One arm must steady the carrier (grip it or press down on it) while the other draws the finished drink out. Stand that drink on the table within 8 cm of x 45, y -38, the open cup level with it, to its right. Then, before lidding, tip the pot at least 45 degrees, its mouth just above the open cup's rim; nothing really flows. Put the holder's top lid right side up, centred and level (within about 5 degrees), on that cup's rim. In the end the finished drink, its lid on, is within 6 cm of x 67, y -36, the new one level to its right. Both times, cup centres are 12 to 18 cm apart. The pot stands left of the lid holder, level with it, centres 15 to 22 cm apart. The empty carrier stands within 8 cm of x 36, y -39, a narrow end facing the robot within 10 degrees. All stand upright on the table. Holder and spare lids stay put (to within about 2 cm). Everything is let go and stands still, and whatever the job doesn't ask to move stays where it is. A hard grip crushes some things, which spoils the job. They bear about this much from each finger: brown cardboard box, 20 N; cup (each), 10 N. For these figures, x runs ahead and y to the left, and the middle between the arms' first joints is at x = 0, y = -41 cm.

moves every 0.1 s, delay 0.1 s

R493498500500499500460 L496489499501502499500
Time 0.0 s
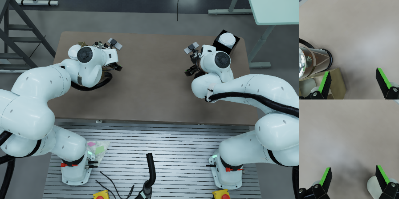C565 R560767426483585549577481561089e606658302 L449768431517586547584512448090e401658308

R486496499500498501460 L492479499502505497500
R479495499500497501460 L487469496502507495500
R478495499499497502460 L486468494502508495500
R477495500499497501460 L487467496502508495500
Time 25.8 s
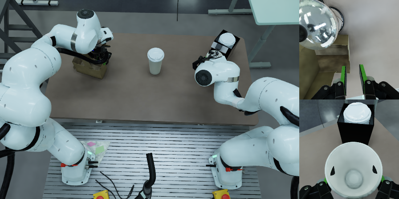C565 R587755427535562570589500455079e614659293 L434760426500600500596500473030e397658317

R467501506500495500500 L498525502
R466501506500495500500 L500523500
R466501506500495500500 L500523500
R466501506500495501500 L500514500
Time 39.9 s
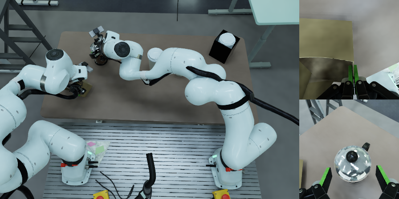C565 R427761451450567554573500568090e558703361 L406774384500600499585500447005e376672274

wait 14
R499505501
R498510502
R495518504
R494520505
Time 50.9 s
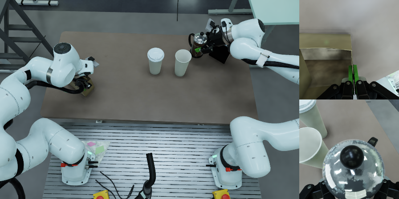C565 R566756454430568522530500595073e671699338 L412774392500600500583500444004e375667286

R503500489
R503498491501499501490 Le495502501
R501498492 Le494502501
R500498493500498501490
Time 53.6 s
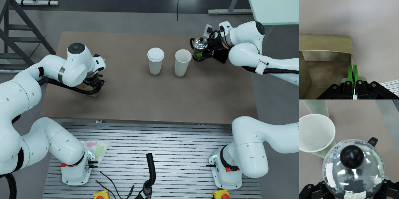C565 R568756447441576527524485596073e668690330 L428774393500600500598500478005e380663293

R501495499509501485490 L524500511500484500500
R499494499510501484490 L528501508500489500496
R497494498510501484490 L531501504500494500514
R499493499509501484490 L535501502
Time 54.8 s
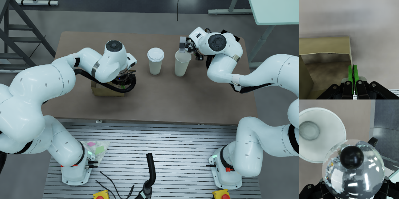C565 R562747443497580559498441580073e632662316 L466774396500600500600500498005e398658311

R495490497510500484490 L535501498
R498495499506501490490 L533501498
R501499501501501497490 L528501499
R504500504 L521501499
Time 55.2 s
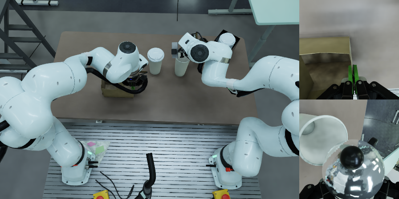C565 R559744442511573567488434574073e627660314 L479774394500600500600500498005e404658315

R503500503 L512501499
L510501499
L511501499
L513502499
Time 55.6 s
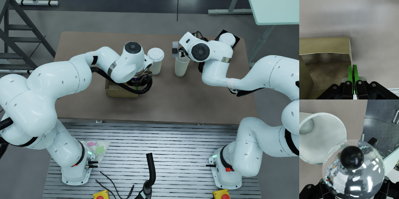C565 R560743442510574567488434574073e627660314 L484774394500600500600500498005e407658317

L511502499
L509501500
L509501499
L510502498
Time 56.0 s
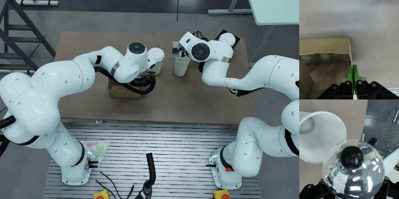C565 R560743442511574567488435575073e627660314 L488774394500600500600500498005e409658318

L508502499
L505501500
L503501500
L502502499
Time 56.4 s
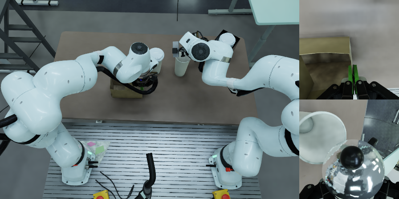C565 R560743442511574567488435575073e627660315 L490774393500600500600500498005e410658319

L502502499
L502502499
L501502500
hold
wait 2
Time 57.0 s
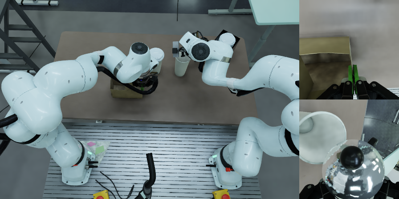C565 R560743442511574567488435575073e627660315 L490774393500600500600500498005e410659319

hold
R503504502497500507490 L507501499
R507509504493500513490 L514500498500502500495
R511511505490499516490 L526500496500503500514
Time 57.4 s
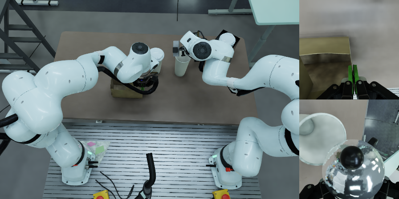C565 R561745443506576565492436576073e628661315 L492774393500600500600500497005e411659320

R509511503490499515490 L533500495500504500500
R504510502490499516490 L536500494500504500500
R504510503491499516490 L535499494500504500494
R505509502490499516490 L533497494500504500485
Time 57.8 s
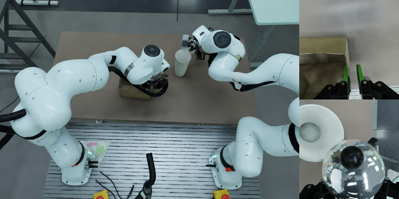C565 R564748445491583555504445583073e634663317 L503775391500600500600500492019e417660323

R504509502490499516490 L532497493500504500488
R502508501490499516490 L526499491500507500500
R502507502491499516490 L519499490500510500500
R502507501491499516490 L507498488500514501500
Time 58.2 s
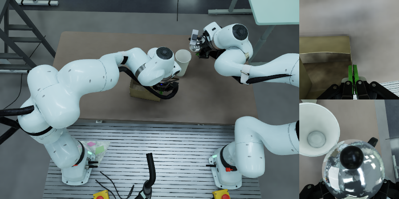C565 R567752446471585544515459590073e646669322 L516774388501600500599499484005e424662326

R501507501490499516490 L502498486500517501496
R500506501490499516490 L498498485501518500514
R499505500491499516490 L496498485501518500500
R498504504495503511490 L495498485501518500500
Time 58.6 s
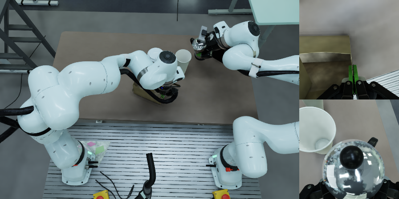C565 R568756447452581533523475594073e660680327 L518774382500600499592500461004e424662325

R498504507498507506490 L495498486500518500495
R495504513499513504490 L494498487500518499486
R494508517499517506490 L493498487500518499487
R497511520499519507490 L493498487500518499500
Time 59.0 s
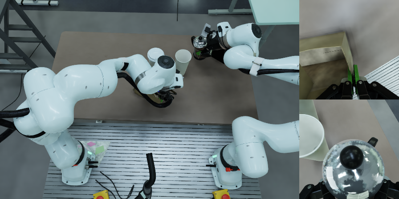C565 R569758451446576536538484591073e661683331 L516774376500600500576500435006e421661322

R497510519499518507490 L493499486500518500500
R495509518499518507490 L492499487500518500500
R495508519499518507490 L490498487500518499500
R492510517499519507490 L489498488500517499496
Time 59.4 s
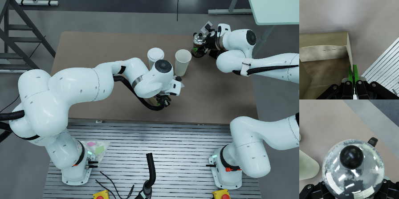C565 R569762460450571549562491578073e651677336 L513775371499600500556500417005e417660319

R489509516499518507490 L488498489500517499514
R486511514500517506490 L489498490500518500500
R487513512499515506490 L489499491500518500500
R492509506500509503490 L492499495500510499495
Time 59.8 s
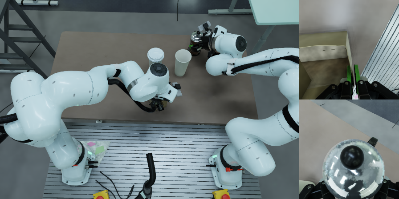C565 R565766466457568559580498560073e637672342 L509775367499600500532500405014e413659316

R497510502500503501490 L493497497500507499486
R503512500 L494498497500509499487
R501514500 L493498496500509500500
R496510499 L493499496500507500500
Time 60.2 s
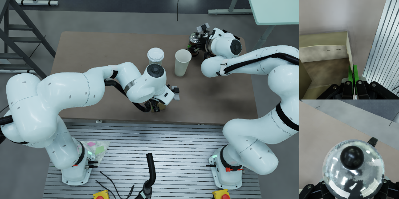C565 R564771468459568561583499556073e630671346 L506774366500600500519500402005e411658315

R498507499 L496498497500505500500
R499506499 L495498497500506500500
R499505499 L493498497500508500496
R498506499 L491498497500509499514
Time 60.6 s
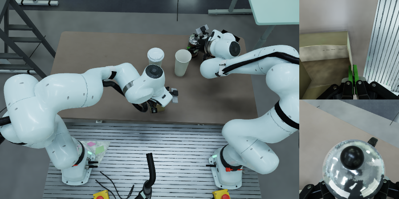C565 R564773468459568561583499556073e630672348 L505774365499600500511500401004e409658314

R498505499 L491498496500509499500
R499504499 L495499497500505500500
L499499499501501500488
L501498500501500500486
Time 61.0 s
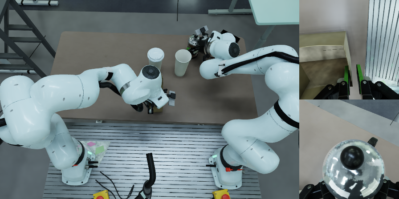C565 R564775468459568561583499556073e629673349 L502774364500600499500499400019e407658313

R498500499 L500499500500500500489
R498500499
hold
hold
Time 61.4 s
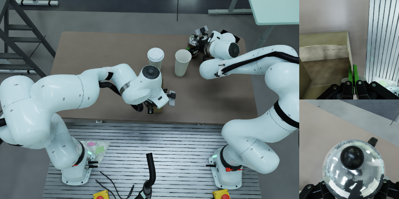C565 R564775468459567561583500556073e629673349 L502774364500600500500500400004e407658313

hold
hold
hold
R500499499500500500517 L500499500500500500520
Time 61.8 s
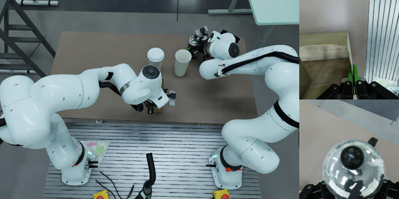C565 R563775468459567561583500556073e629673349 L502774364500600500500500400004e407658313

R501499499500500500517 L500498500500500500520
R501499499500500500517 L500498500500500500517
R502502497499500500509 L500498500500500500506
R501502497 L503497500
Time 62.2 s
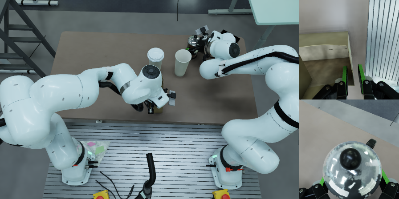C565 R564774468458567562583500556089e630673349 L502774364500600500500500400025e406658313

R501501498 L506495500
R504494494 L508483499
R507486489 L509474499
R514474483499501499500 L505459490
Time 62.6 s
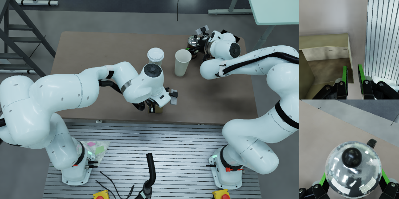C565 R563773467458566562583500556089e630673348 L504771364500600500500500400025e406658313

R516467478 L500452481500499499500
R515473482495504499500 L502455486501499496540
R515484488493507499500 L506463498502498494540
R511488493492507498500 L510470505501498494540
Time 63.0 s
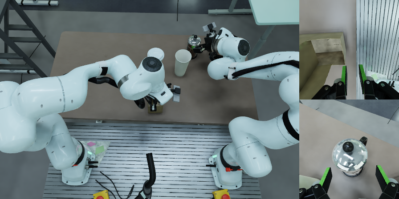C565 R570762460460568562585501553089e635667334 L505752359503600500500500400028e398658307

R506492496495504498500 L507482503500499496540
R509494497494505499500 L505479504501499495540
R511493497492508500500 L508476507501498493530
R514489495491509498500 L512466509502498491520
